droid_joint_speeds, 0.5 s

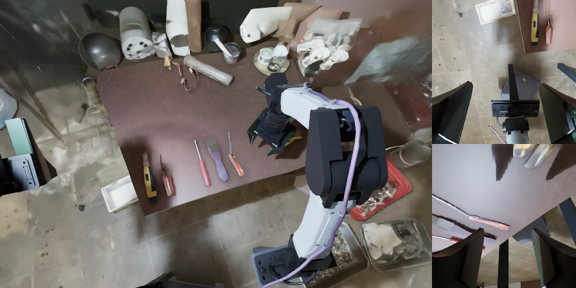R joints -9 118 73 -45 0 43, 337 -248 79, 1 0 -100, -79 -61 -1, 62. L joints 10 84 109 -86 6 10, 274 257 406, 48 -3 -88, -3 -100 1, 87. Camera 93 -34 800, 37 -9 -93, -25 -97 0

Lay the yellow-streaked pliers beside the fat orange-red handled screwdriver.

[-0.31, 0.14, 0.23, -0.09, 0.00, 0.02, 0.28, 0.00, 0.00, 0.00, 0.00, 0.00, 0.00, 0.00]
